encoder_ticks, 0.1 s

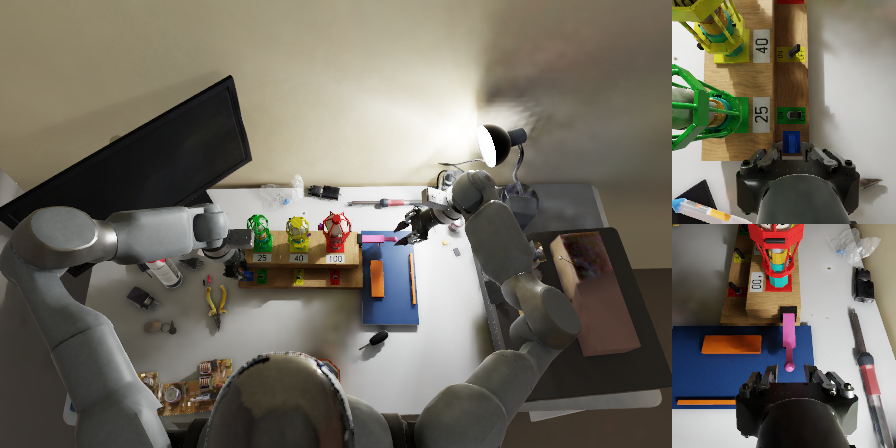R joints -12 48 -32 58 8 -4 -75, 553 -248 62, 2 51 -86, 100 -3 0, 38. L joints -35 -56 114 -90 -57 23 31, 459 168 44, 0 -16 -99, -100 3 -1, 27. Camera -20 -39 1305, 44 -3 -90, -2 -100 2
1915,2592,1688,2710,2134,2001,1194,38,1651,1406,3349,1021,1402,2308,2406,27

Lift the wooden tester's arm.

1921,2597,1662,2703,2149,2005,1208,40,1651,1406,3349,1021,1402,2308,2406,27
